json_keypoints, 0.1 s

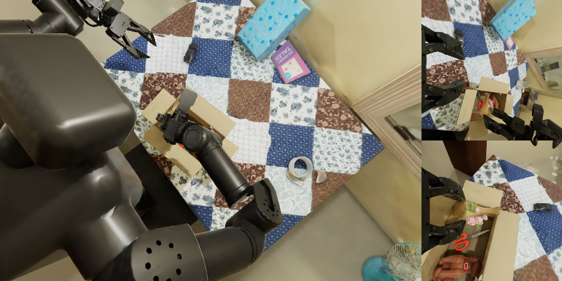R 189 116 150, 1 42 -91, 48 -80 -37, 46. L 292 349 236, 37 -64 -67, -87 -50 0, 51. Camera 159 -190 1087, 12 15 -98, 79 -61 0
{"right": {"points": [187.6, 65.0, 258.3, 172.6, 142.1, 161.7, 204.6, 89.2, 137.4]}, "left": {"points": [247.2, 426.7, 315.6, 261.6, 331.6, 235.6, 322.8, 367.0, 235.8]}}

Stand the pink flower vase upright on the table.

{"right": {"points": [186.8, 54.0, 269.9, 200.6, 119.9, 170.1, 213.3, 105.1, 164.1]}, "left": {"points": [247.4, 426.8, 315.7, 261.9, 331.9, 235.7, 322.6, 367.0, 235.8]}}
